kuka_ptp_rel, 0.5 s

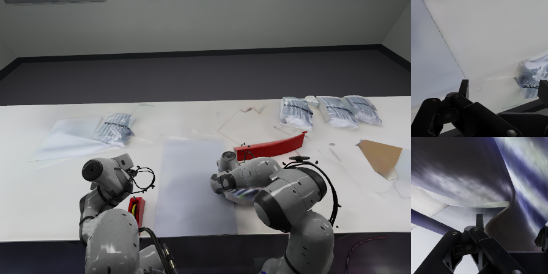R joints 35 18 -10 -136 9 154 -41, 463 -94 37, -1 1 -100, -84 54 2, 59. L joints 36 -36 -21 -156 -30 151 55, 451 432 324, 52 11 -85, 23 94 26, 89. Camera -47 33 1131, 65 -2 -76, -5 -100 -2

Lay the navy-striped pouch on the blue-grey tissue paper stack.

R: PTP_REL {A1 2.65, A2 3.95, A3 1.98, A4 6.87, A5 -0.36, A6 -2.72, A7 5.01}
R: GRIP(24.2)
L: PTP_REL {A1 4.47, A2 -0.80, A3 2.31, A4 2.12, A5 2.49, A6 -5.02, A7 -0.64}
L: GRIP(88.8)
